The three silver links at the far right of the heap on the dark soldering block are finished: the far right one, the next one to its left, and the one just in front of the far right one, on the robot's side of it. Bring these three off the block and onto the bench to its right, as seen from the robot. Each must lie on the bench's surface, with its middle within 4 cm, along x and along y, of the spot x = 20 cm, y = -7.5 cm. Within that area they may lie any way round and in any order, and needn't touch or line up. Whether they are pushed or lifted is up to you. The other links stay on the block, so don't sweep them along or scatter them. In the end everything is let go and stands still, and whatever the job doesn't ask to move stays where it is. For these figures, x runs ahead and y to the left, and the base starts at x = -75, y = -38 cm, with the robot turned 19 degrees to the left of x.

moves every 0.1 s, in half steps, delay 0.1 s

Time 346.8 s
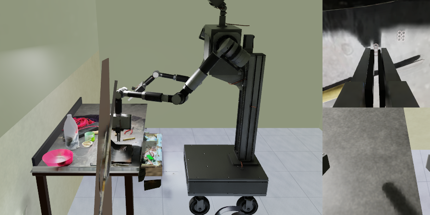C520 R436704862426567501501500600082e580667867 L437715686496600502400496500003e526637662 E500545

L498504502
L498506502e494494492
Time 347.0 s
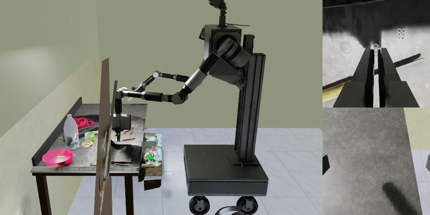C520 R436704862426567501501500600082e580667867 L437715686496600502400496500003e526637663 E500545

L500508502e494494490
L500508498
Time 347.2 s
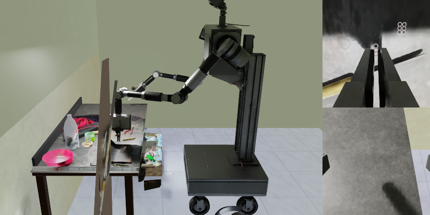C520 R436704862426567501501500600082e580667867 L437716687496600502400496500003e526637662 E500545

L500508498
L500508500
